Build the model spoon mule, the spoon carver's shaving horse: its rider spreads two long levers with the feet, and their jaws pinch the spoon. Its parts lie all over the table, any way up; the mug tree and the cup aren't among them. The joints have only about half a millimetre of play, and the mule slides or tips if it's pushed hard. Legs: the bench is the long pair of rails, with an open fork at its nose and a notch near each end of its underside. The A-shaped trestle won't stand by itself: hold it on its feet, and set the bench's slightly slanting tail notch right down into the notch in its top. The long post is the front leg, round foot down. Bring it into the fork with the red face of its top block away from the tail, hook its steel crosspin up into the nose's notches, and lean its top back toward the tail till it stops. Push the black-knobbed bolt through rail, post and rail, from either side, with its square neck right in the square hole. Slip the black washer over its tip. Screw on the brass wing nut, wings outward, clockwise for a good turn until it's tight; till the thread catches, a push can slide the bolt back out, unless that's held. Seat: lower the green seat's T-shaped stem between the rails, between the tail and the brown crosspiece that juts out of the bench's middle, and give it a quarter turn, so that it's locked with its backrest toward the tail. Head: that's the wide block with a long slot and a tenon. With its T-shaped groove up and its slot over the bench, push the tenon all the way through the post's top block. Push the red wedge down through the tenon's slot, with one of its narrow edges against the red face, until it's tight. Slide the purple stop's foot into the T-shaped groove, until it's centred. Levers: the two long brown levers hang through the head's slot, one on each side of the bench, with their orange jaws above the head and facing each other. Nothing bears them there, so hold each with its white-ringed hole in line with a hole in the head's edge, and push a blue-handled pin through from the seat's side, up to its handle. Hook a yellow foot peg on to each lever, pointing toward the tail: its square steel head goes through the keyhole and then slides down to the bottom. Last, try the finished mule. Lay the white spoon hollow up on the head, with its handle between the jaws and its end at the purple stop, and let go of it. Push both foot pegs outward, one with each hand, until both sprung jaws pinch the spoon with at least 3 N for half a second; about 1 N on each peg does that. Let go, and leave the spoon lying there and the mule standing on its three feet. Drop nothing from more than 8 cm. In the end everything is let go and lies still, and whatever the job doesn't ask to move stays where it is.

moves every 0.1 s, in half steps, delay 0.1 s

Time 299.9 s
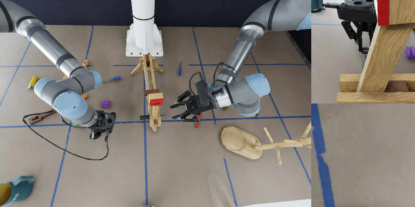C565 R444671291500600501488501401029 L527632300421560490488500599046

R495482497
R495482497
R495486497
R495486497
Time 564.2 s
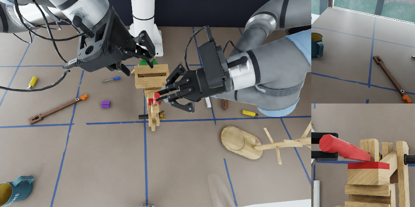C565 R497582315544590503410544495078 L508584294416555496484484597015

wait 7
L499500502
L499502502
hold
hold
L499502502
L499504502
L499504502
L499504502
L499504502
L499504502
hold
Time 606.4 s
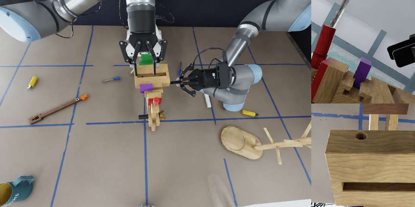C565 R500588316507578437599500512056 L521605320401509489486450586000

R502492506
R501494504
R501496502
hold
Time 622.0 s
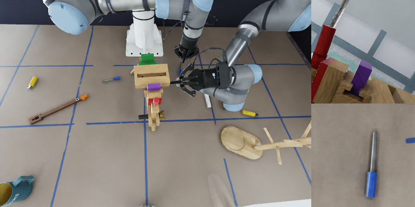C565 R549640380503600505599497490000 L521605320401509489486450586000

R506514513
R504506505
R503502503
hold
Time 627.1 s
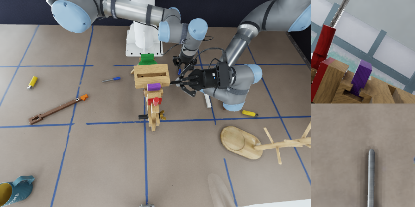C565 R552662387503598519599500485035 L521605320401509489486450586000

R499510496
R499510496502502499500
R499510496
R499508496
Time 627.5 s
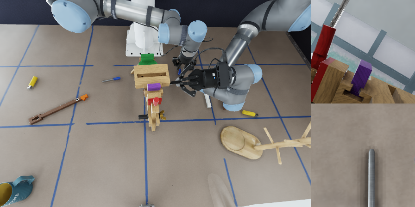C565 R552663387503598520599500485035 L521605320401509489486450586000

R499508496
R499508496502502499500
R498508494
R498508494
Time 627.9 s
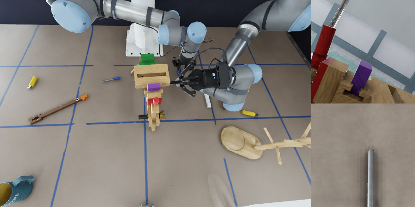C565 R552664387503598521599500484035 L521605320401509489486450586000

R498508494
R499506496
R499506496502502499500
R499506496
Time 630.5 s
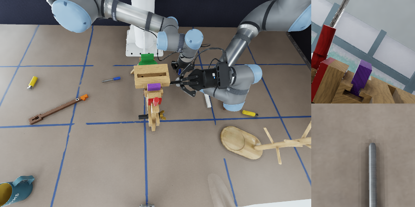C565 R552671387504597522598500483035 L521605320401509489486450586000

R504512507
R504508507
R504504505
R504502505500500500465
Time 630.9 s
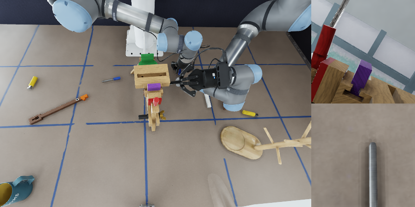C565 R552673387504597522598500483035 L521605320401509489486450586000

R504500505500500500465
R501500504500500500465
hold
R501500502500500500481
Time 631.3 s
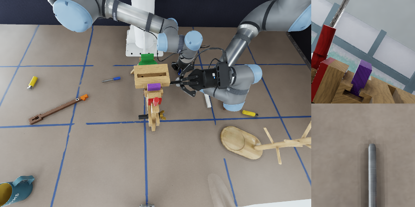C565 R552673388504597522598500483017 L521605320401509489486450586000

R501500502500500500485
R500500500500500500485
R500500500500500500485
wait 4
R499492498
R499486498
R499476498
R497470497
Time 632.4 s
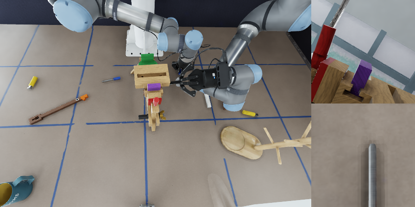C565 R553672388504597522598500483015 L521605320401509489486450586000

R496466495
R496462493
R496464493
R496464495
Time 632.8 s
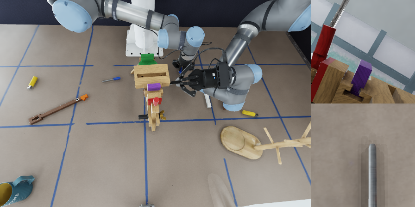C565 R553668388504597522598500483015 L521605320401509489486450586000

R494470495
R494474495
R494482495
R496490495
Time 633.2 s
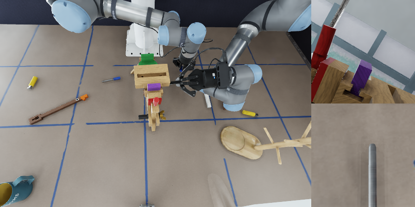C565 R553664388504597522599500483015 L521605320401509489486450586000

R496494495
R497498497
R497500497
R497500497
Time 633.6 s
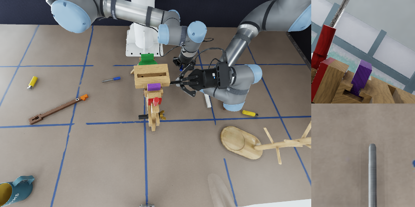C565 R552663388504597522598500483015 L521605320401509489486450586000

R497502497
R497502497
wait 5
R500498500499498498490
R501490498499494498490
R503480495496486495490
R503466491496478493490
R502452485495470489490
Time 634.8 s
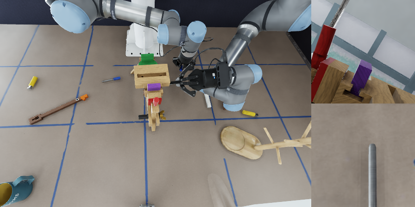C565 R552662387504597522599499485015 L521605320401509489486450586000

R499440482492460488490
R498426478491452484490
R495414475489444483490
R492404473488438481490
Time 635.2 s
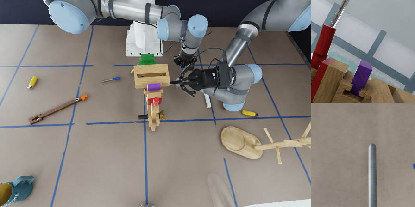C565 R552655385506598520600493501015 L521605320401509489486450586000

R488394472485432479490
R483386472485428479490
R479380473483424478490
R473376473481420479490
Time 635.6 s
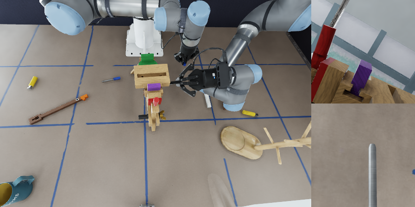C565 R551643382510598517595486529015 L521605320401509489486450586000

R467374474481418479490
R462372476479416479490
R458372479479416479490
R453374483477416480490
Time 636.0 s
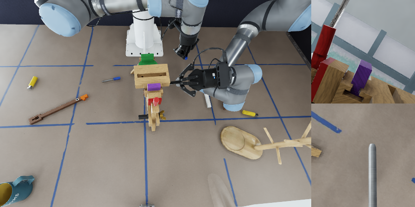C565 R548628379514598513578481560015 L521605320401509489486450586000

R449376484478418482490
R448382486476420482490
R447388489476424484490
R445396491477428486490
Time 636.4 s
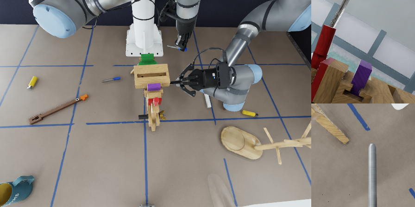C565 R542613377518598510551482584015 L521605320401509489486450586000

R446406493480434487490
R448416495480440489490
R453426497483448491490
R460438497485456492490
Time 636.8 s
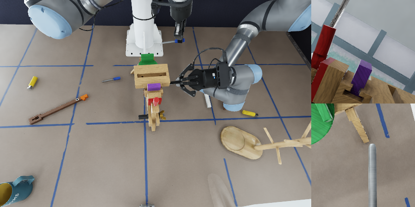C565 R536601376521598506524488596015 L521605320401509489486450586000

R466450498488464493490
R475464499491474497490
R483478499493484498490
R491488498496492499490
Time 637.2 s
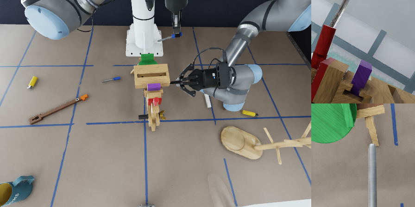C565 R531595376523597505508493599015 L521605320401509489486450586000

R496494499
R498496499
hold
hold
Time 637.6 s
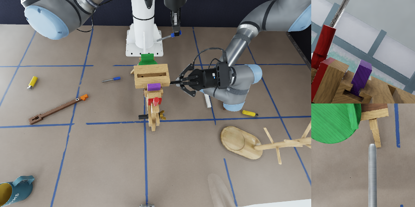C565 R531594376523597504506495600015 L521605320401509489486450586000

hold
R500500500500498500490
R499502498498492499490
R494504495495484497490
R491506492493476496490
R486510489488466495490
R481512487484456494490
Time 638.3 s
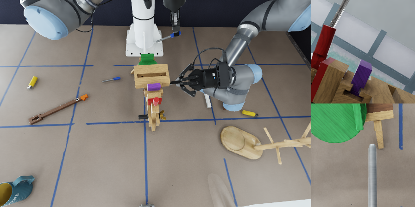C565 R530594375524597503500496600015 L521605320401509489486450586000

R478514483481446493490
R473514481477438492490
R471514479474430491490
R467514479470424490490
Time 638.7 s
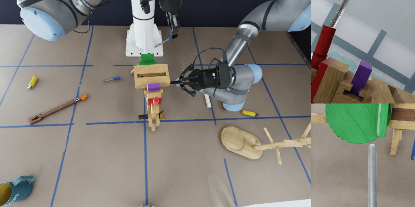C565 R527596374526597501479504598015 L521605320401509489486450586000

R464514477468418491490
R462514476464416492490
R460514477462414492490
R460512477460412493490
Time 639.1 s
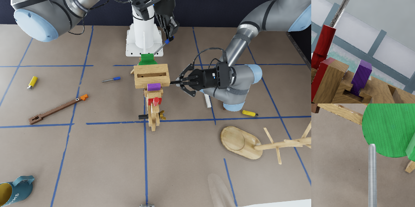C565 R523598371530595498448518584015 L521605320401509489486450586000

R458510477461412495490
R458508477461414495490
R458508479462416497490
R459506481462420497490
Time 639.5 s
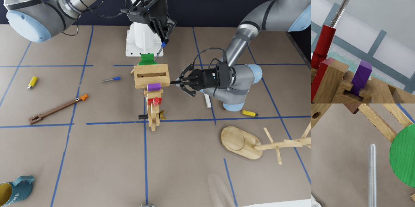C565 R518599368534594494423531556015 L521605320401509489486450586000

R459504483462424499490
R462502484465430500490
R464502486466436500490
R469500486471444500490
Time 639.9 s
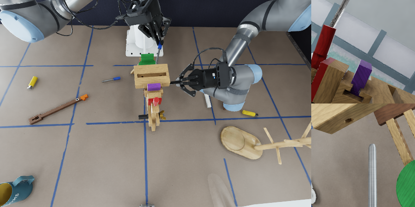C565 R513600366537593491410538523015 L521605320401509489486450586000

R474500489475452499490
R481500491479462500490
R486500494485472500490
R491500497490482501490
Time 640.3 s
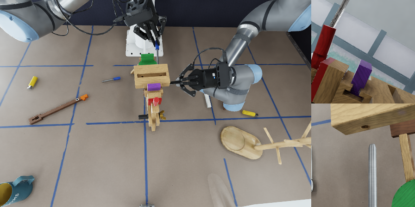C565 R510600365539592489408539500015 L521605320401509489486450586000

R495500497494490500490
R498500499496494501490
hold
hold
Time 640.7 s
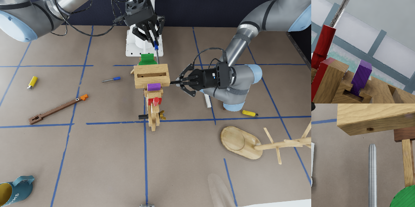C565 R509600364539591488408538493015 L521605320401509489486450586000

hold
hold
L534498502
L597494509499500498500
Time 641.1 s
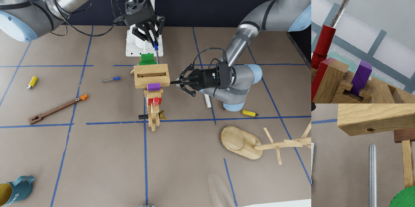C565 R509600364539591488408538492015 L522605320401509489486450586000

L629490514
L616490511
L582492509
L547496505
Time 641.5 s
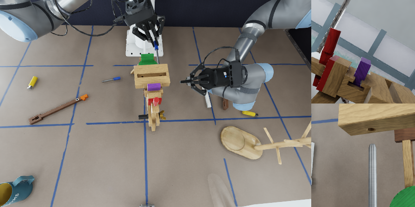C565 R509600364539591488408538492015 L533604322401509489486450586000

L524498503
L513498500
L506498500
L504498499
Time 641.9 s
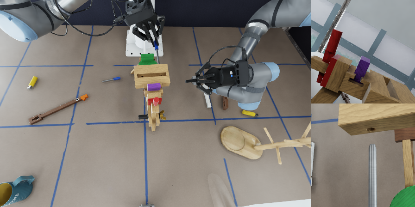C565 R509600364539591488408538492015 L537604322401509489486451586000

hold
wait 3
L496504507504500499500
L488510524508500493500
L478518552515498487500
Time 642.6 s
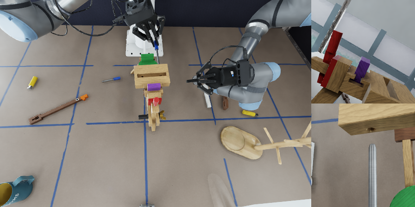C565 R509600364539591488408538492015 L538603322401510489486450586000

L468528589523498481500
L461530622530498474500
L461526649533498469500
L466518667536498466500
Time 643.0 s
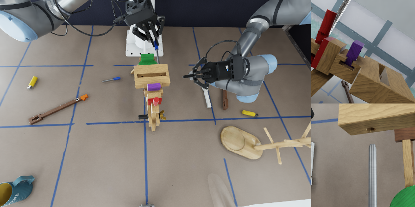C565 R509600364539591488408538492015 L535606331402517489481445581000

L474508671534500467500
L482500656531500470500
L489494624524500476500
L494494585516500485500
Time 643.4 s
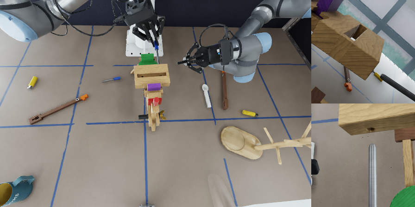C565 R509600364539591488408538492015 L531607350405532492473437573000

L496496551510500491500
L498500528505500494500
L498500515
L498502509
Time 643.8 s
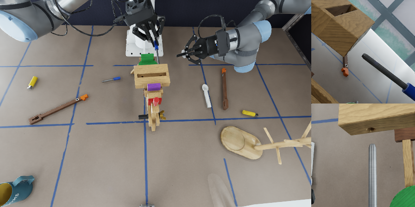C565 R509600364539591488408538492015 L531606357407537494469435569000

L498502507
L497502505
hold
hold
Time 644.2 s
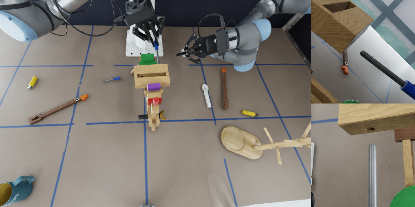C565 R509600364539591488408538492015 L531607358408538494469435569000

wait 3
R500498494
R501498489499502498490
R502498485
R504498484
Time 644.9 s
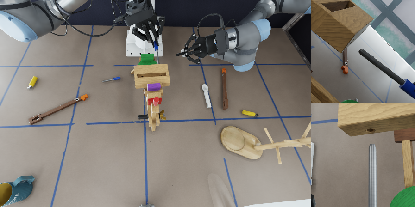C565 R509600364539591488408538492015 L531607358407538494469435569000

R504500484
R504500484498502501490
R504498486
R503498489
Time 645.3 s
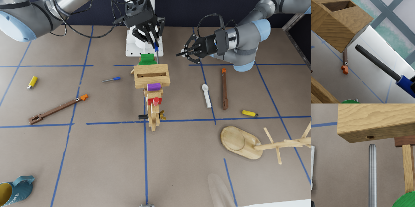C565 R509600362539591487408539493015 L531607358407537494469435569000

R503498489
R501498489
R501498489
R503498489
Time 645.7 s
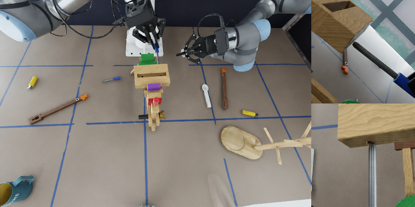C565 R509600361539591487408538493015 L531607358407537494469435569000

R503498491
R503500491
R503500491
R502500491
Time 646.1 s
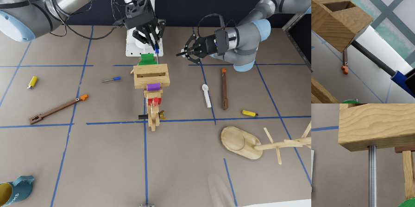C565 R509600360539591486408538493015 L531607358407537494469435569000

R502500491
R502500493
R502500493
R502500493
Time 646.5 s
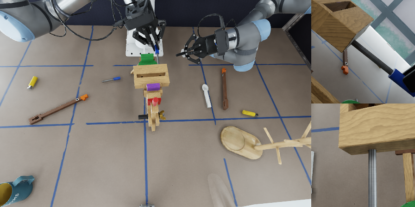C565 R509600359539591486408538493015 L531607358407537494469435569000

R502500493
R503500495
R501500496
hold
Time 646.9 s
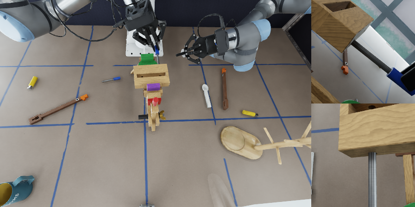C565 R510600358539591486408538493015 L531607358407537494469435569000

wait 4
R501500496
R502500493
R502500491
R501500489
R501500489
R501500489
